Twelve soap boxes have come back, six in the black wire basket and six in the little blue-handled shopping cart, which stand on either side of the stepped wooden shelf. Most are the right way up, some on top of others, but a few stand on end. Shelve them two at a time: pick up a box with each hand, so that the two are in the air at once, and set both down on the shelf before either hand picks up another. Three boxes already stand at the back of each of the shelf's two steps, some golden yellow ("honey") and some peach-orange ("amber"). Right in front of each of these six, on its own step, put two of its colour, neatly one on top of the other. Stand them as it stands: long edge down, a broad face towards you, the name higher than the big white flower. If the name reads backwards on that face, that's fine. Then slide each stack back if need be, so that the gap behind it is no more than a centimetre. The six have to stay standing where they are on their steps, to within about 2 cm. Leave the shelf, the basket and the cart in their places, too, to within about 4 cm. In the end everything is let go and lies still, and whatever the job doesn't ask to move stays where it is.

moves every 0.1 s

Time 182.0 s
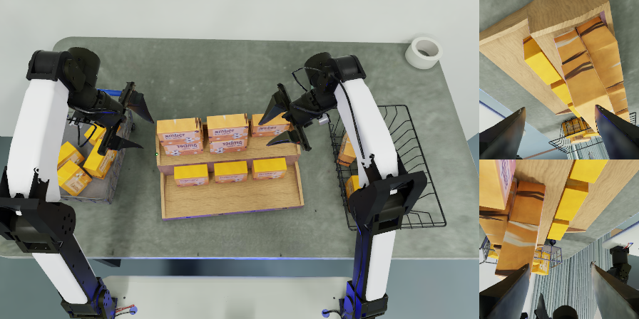C565 R517671347430570483531508405051 L450667344553585500531480593061

R525518492507490493500 L483510493508514507500
R522516495506493494500 L486508496507511506500
R522516496506492494500 L486509498508513506500
R525518497507490493500 L484511498509516507500
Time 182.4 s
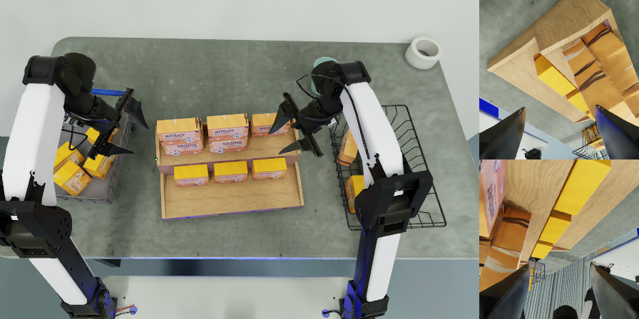C565 R525678345438576481542511410051 L445671342547588500547475585061

R532521499508488491500 L480513499510518509500
R533520499508488491500 L480512499511518509500
R533519501508488491500 L480511500511518509500
R533518502508488491500 L480511502511518509500
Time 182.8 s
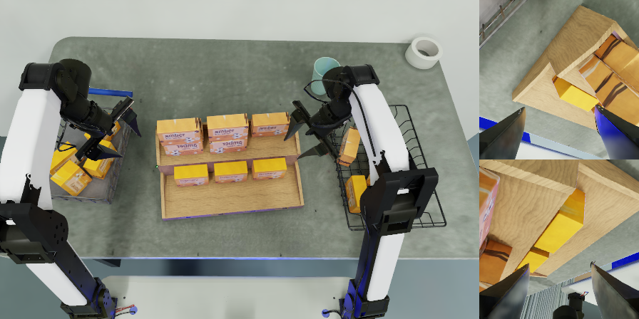C565 R537685345449584480555514418051 L439675342538593501567472569061

R533516505507487490500 L480511502511519509500
R533515506507487490500 L480511502511519509500
R534512507507488490500 L480510503511519508500
R534510508507488491500 L481510504511519508500
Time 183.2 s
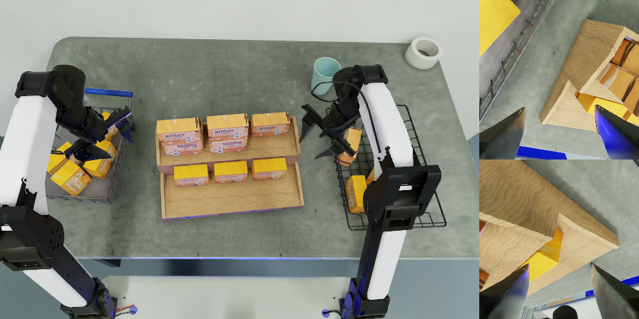C565 R549691348462590481568514428051 L432679342529595505583472548061

R535509510507488491500 L481510504511519509500
R535509510507487490500 L481509504512519509500
R535507512507487490500 L480509504512518509500
R535506513507488491500 L480509505511518509500
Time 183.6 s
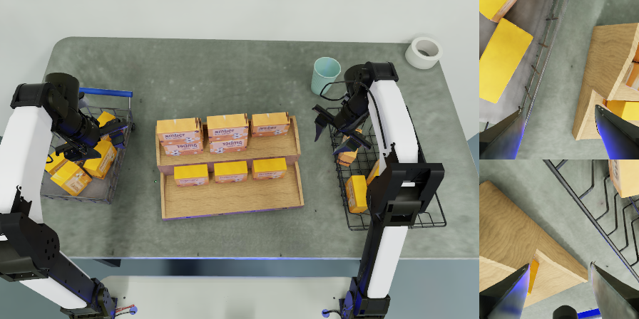C565 R561694352475596485580512441051 L425683342521597511594477525061

R536506514507488491500 L481509505511519509500
R536506515507488490500 L481509505511519509500
R534507516507488490500 L481508506512519508500
R531507515507489491500 L483507506511517508500
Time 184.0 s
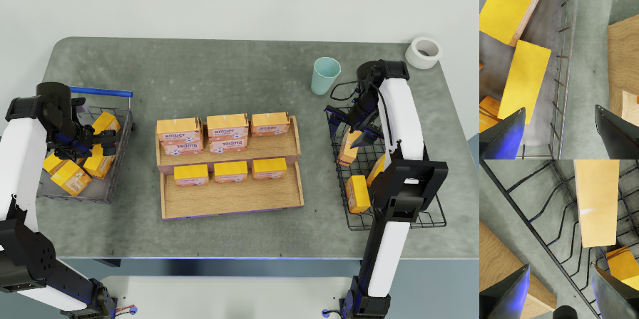C565 R574696357487599490588507453051 L419687342514597519599485501061

R522505511505492494500 L488505505508512506500
R517505510505493495500 L489504505507511505500
R515506509504494495500 L489504504507511505500
R516506509504494495500 L489504504507511505500
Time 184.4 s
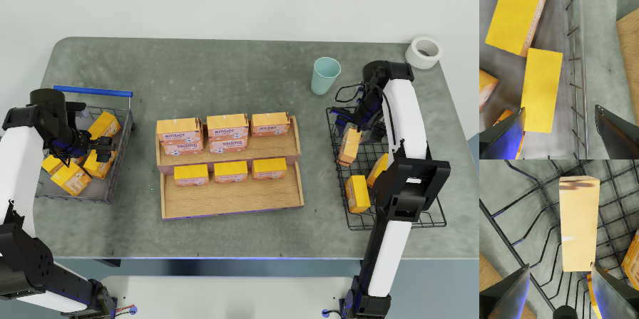C565 R580698361494600494592503461051 L415690343512596524599492486061

R512504506503496497500 L493502504506508504500
R510504505502497497500 L494501504505506503500
R508504505502497497500 L494501503505506503500
R509504505502497497500 L493501503505506503500
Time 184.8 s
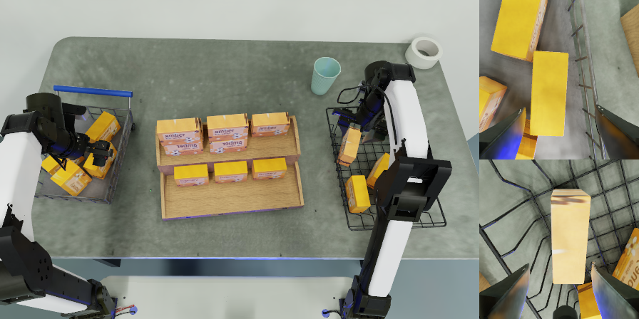C565 R583700362497600496594502465051 L413691343510596528598496478061

R509504505502497497500 L494501503505506502500
R507503504 L496500503503504501500
R506503503 L497500503503504501500
R507503503501498498500 L497500503504504501500
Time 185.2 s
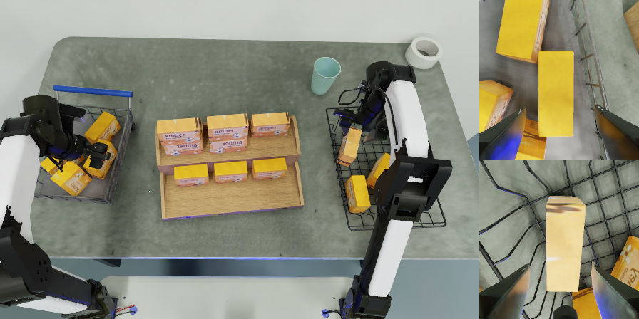C565 R584701363499600497595500468051 L411692343509595530596499473061

R506502503 L498500503503503501500
R504501502 L500499503
R502501502 L500499503
R502501502 L500498503
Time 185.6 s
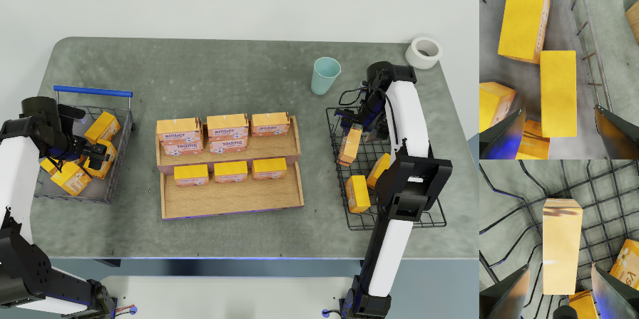C565 R585701363499600497595500469051 L411692343509595531596500472061

R503501501 L500499502
R502500502 L500499502
L501499502
hold
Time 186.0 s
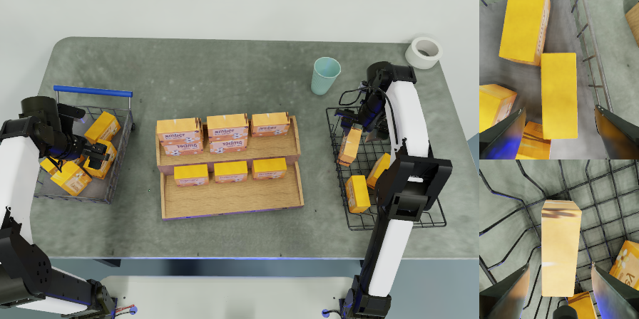C565 R586701364500600498595499469051 L411691344509595531596501471061

hold
hold
R501503500501501500500 L501503501
R500506500 L501506502501499500500
R500511500502502500500 L502513504
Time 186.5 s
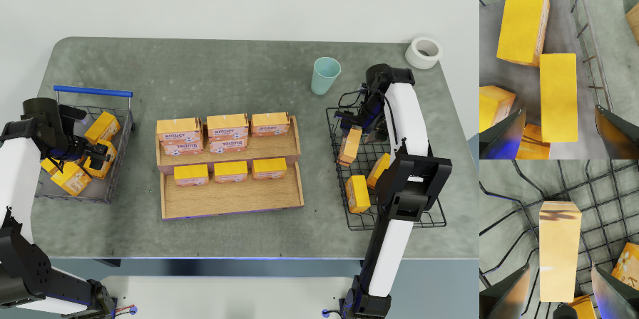C565 R586704363500600498595499469051 L411693344509594532596501471061

R499514501504502500500 L503517507502499500500
R499514502504502500500 L502517507
R499511503503501500500 L501515507
R499507503 L501512505
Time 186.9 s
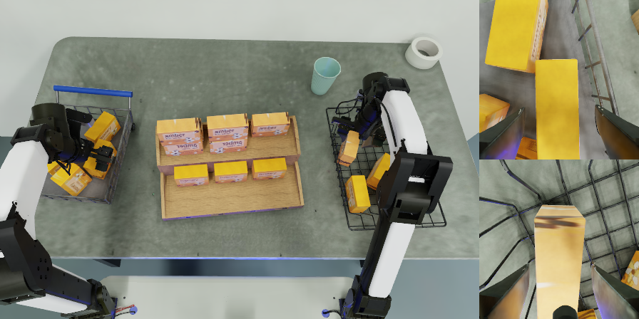C565 R586710364500600500595500468051 L412699346509594534596501471061

R499505501 L501510504
R498504500 L500507503
R498503500 L500506502
R499500500501501500468 L500504501499499500460
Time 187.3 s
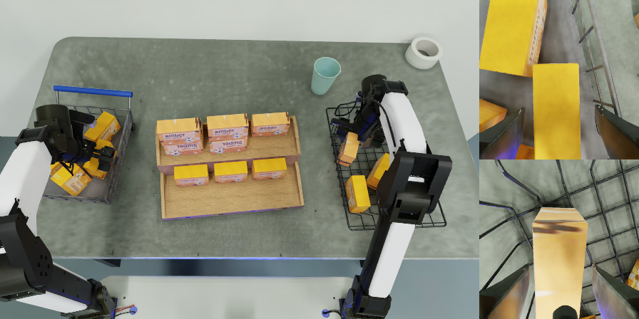C565 R586712364500600501595500468045 L412701347509594534596501471054

R498499500501501500468 L499503500499499500460
R499498500501501500481 L499502500499499500472
R500498500500501500485 L500502500499499500485
R500498500500501500486 L500502500499499500486
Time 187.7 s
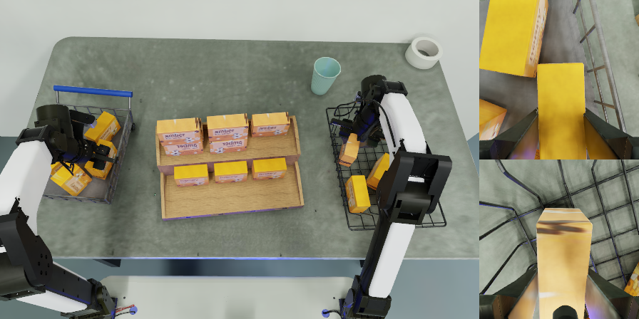C565 R586712364500600501594500467034 L412701347509594534596501472033

R500498499500501500486 L500501500500500500486
R499496500 L500496499
R499494500 L500491499
R499489500 L500481499
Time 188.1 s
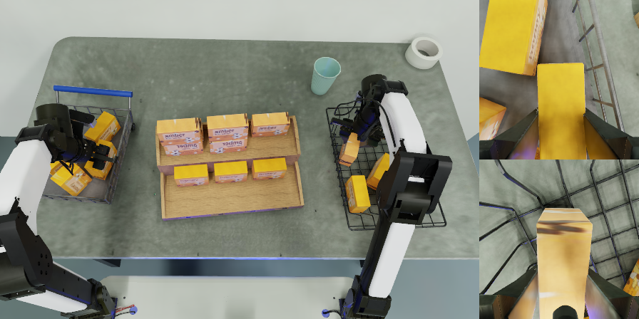C565 R586711364500600501594500466034 L412700347509594533596500472033

R499487500 L500474501
R499487500 L500474501
R499489499 L500479499
R499491499 L500483499
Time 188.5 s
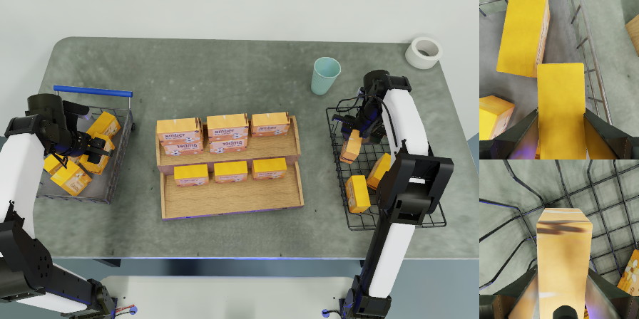C565 R586707364500600502594500466034 L412692347509594533596500472033

R500492499 L500485500
R500493500 L500487500
R500494500 L500488500
R500494500 L500487500
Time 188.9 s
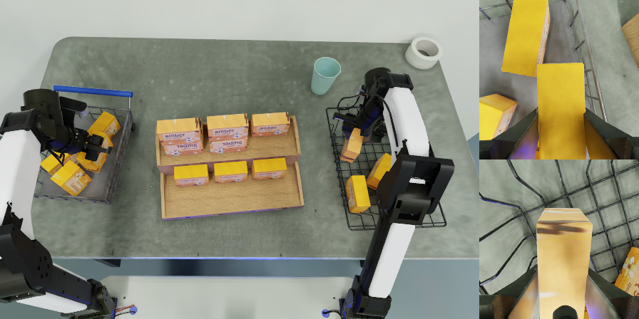C565 R586705364500600502594500466034 L412689347509594533596500472034

R500494500 L500487500
R500495499 L500488500
R500497499 L500492501
R500498499 L500495501
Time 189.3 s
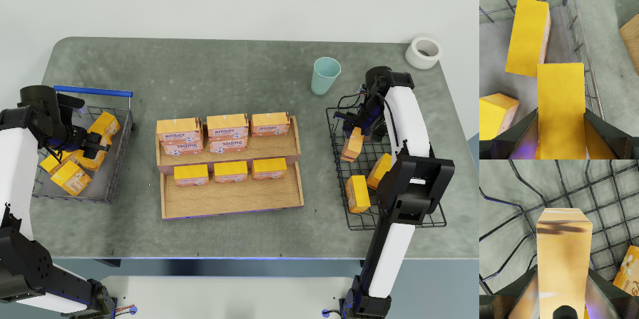C565 R586704364500600501594500466034 L412686347509594533596500472034

R500498500 L500496501
R500498500 L500496501
L500496501
L500496501
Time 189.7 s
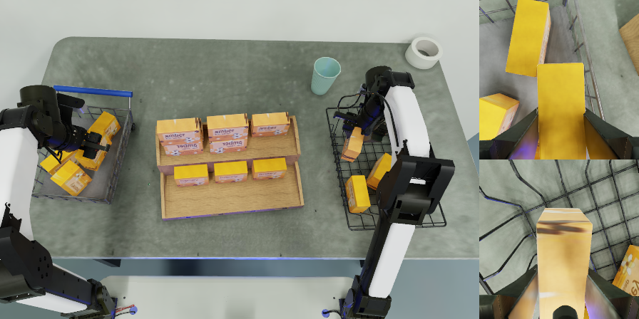C565 R586704364500600501594500466034 L412686347509594533596500472034

L500496500
L500497500
hold
hold
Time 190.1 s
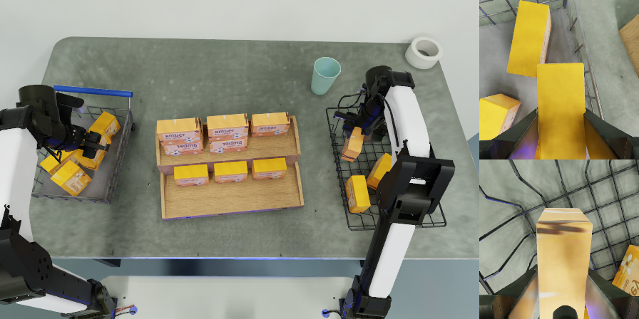C565 R586704364500600501594500466034 L412685347509594534596501472034

hold
R502494499501502500490 L505496498500502500490
R503487499501504500490 L511492495500504501490
R505477498501508501490 L522490490501509502490
R505471496501511502490 L529489487502513502490
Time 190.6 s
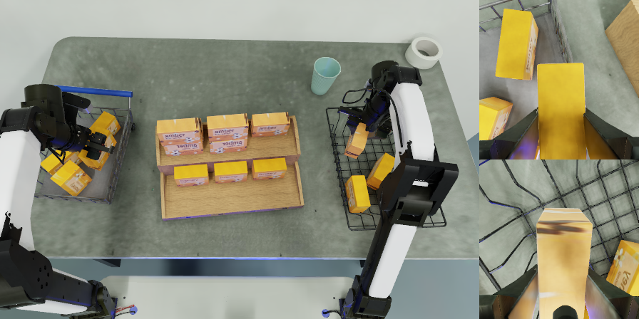C565 R587698364501600504592501461034 L418682345511593534594502465033

R503477495501510502490 L524493489501511501490
R495480494501510502490 L525498488501511502490
R488481495501511503490 L531501486501512502490
R485479495501512503490 L535499486502513502490
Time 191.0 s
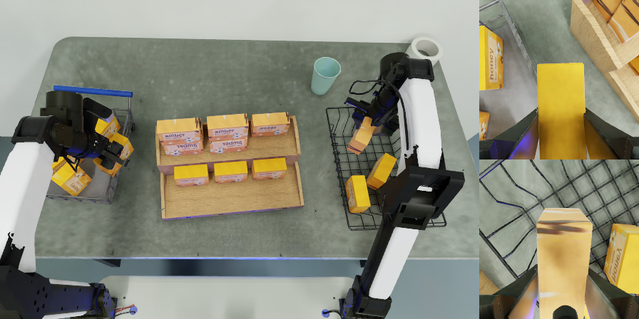C565 R586689362500600506586503449034 L430680340514593534587504451033

R479483495501513503490 L533501488502513502490
R474488494501514503490 L533502488502513503490
R470490494501514503490 L534503487502513503490
R469492493501514503490 L534504487503513502490
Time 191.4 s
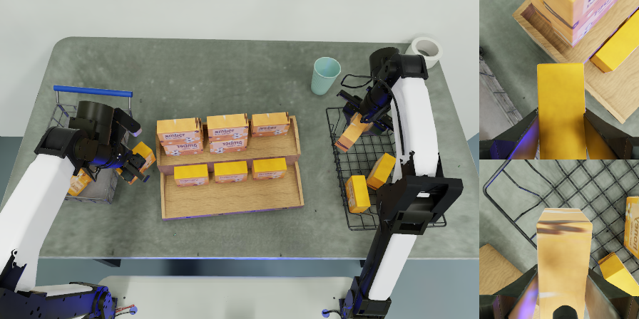C565 R577683360498600508577507436034 L444681334518593533576508436033

R469495493501514503490 L533505488503512502490
R468495495502515503490 L534505489503512502490
R480498498502510502490 L520502494502507502490
R479498498502510502490 L520503494502507502490
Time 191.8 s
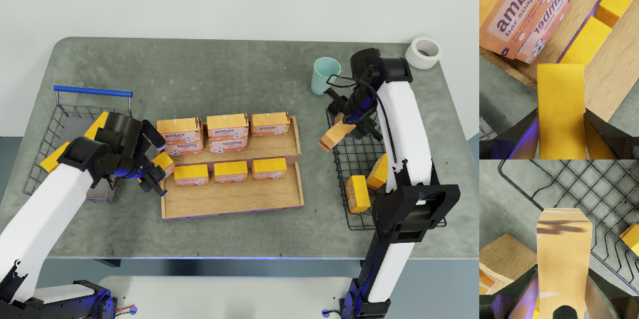C565 R566681357496599510567510426034 L455682329521592532566511426034

R475498497502512501490 L526505491503510502490
R467497496502513502490 L535507488503513501490
R480498498501510501490 L521504494502507501490
R482499498501511501490 L521505495502507501490
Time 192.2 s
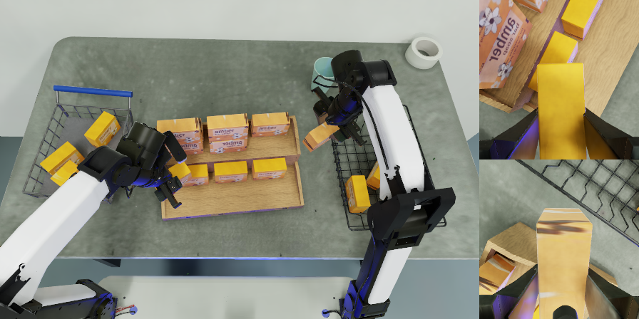C565 R557680356495599512556513418034 L465684325523592531555514418034

R476499497502512500490 L527508493502509502490
R467498495502513501490 L536510489502512502490
R467499496502515502490 L535512492503512502490
R470500497502516501490 L535513495503513502490
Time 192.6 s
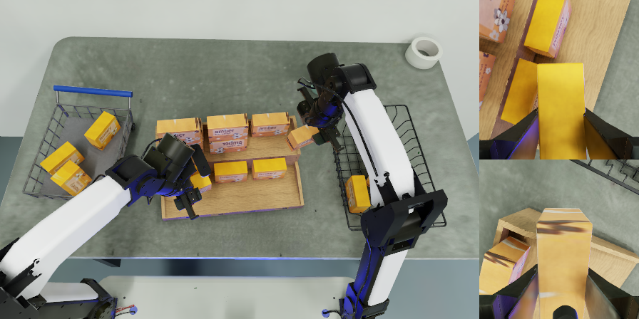C565 R545678354495599515543516411034 L478688321526592529541517410034

R470500497503515501490 L534513497503513502490
R471502499503515501490 L534515502503513502490
R475504501502515501490 L532516508504512502490
R479505502502513501490 L528515510504510501490
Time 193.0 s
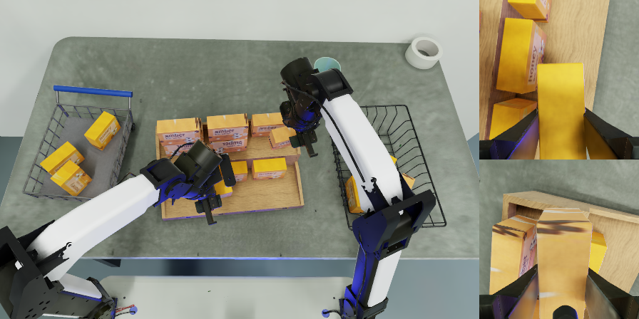C565 R533678353496598519528519406034 L490694321528592527526520405034

R486506503501509500490 L519510507503507501490
R489507504501508500490 L515508508502506500490
R492509505501507499490 L513509508502506501490
R492509504501506499490 L513509508501506501490
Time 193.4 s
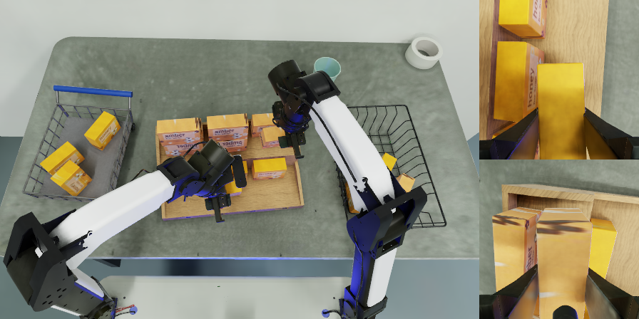C565 R529680353496598520519521404034 L496697323529592526518522404034

R493509504501505499490 L511507506501505500490
R495509503500504499490 L510506505501504500490
R497508503500503499490 L508505504501503500490
R498508502500503499490 L507505504501503500490
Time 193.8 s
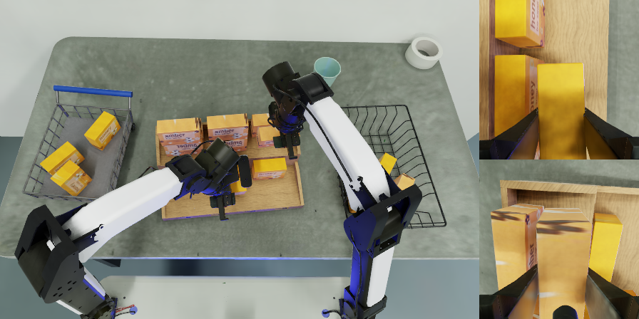C565 R527681354497598521515521403034 L498699325529592526514523404034

R497508503500503499490 L507505504501503500490
R496509503500503499490 L507505504500503500490
R497508503501503499490 L507504504
R499506502 L504503502
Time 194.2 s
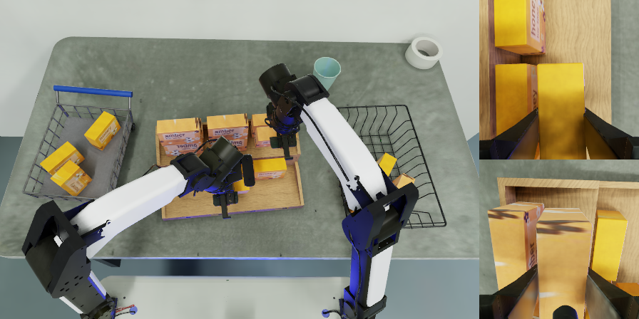C565 R526683355497598522512522403034 L500700326530592525511523403034

R500504501 L502503501
R501502501 L501503501
R500502501 L501503501
R500502501 L501503501
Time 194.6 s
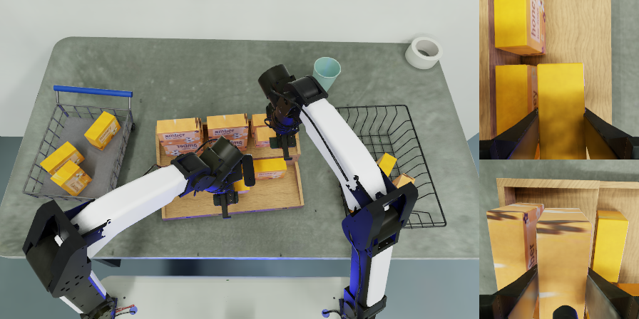C565 R526683355497598522511522403034 L500700326530592525511523403034

L501503501
hold
hold
hold
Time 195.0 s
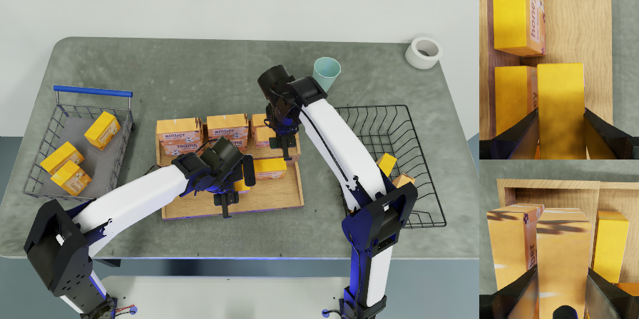C565 R526684355498597522511522403034 L501701327530592525511523403034

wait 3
R499506502 L500504500501501499490
R499511503 L501507501501501498490
R499513504 L501508503
R499512504 L502507504501501498490
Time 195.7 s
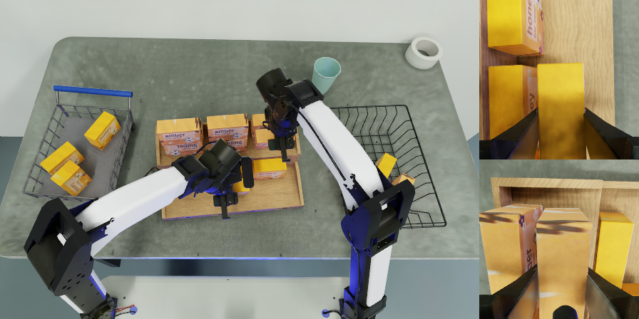C565 R525687356498598522511522403034 L501704327532591525510523403034

R499509504 L501507503
R500507503 L501506502
R500505502 L501503501
R501504502 L501503501
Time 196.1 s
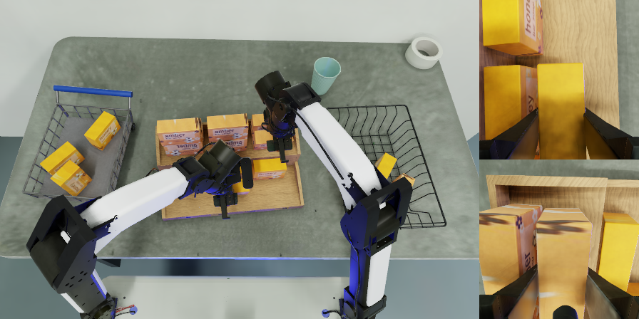C565 R525690356498597522511522403034 L501706328532591525510523403034

R501502502500500500514 L501501501500500499514
R501502501500500500512 L500500500500500499513
R501501501500500500509 L500500500500500500509
L499501498
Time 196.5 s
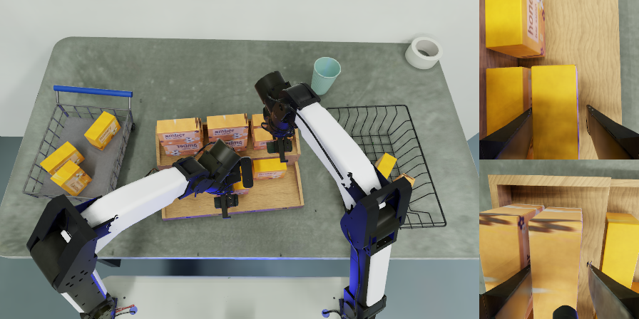C565 R525690357498597523511523403045 L501706328533591526510524403045

L499501498
L499501498
R501495499 L499493499
R500489500 L499486499
R504483499499498500500 L493478500500496499500
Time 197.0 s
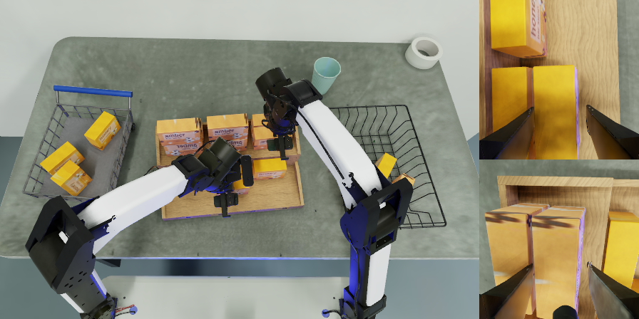C565 R525687358498597524511524404045 L501703328533591526510523403045

R508481497497496499500 L486474501500492497500
R517486495496492499500 L474478502499489496500
R523493493496489498500 L467484503499488496500
R527495493496488498500 L464488502499487496500
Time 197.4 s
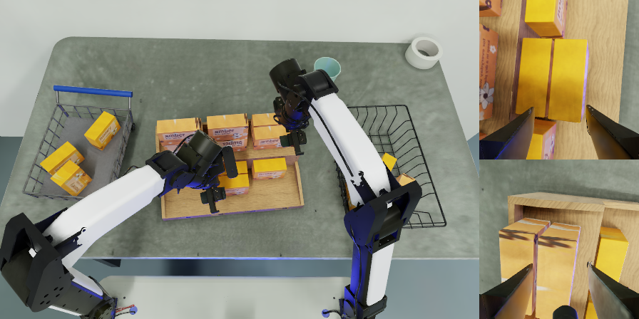C565 R532682357498598520520520404045 L491695329534589530524523406045

R528497493497488499506 L464489503499488495516
R530501492497488499506 L464489504499488495516
R530502493497488500500 L464490504499489496509
R517500496498491500500 L478493502499493497500
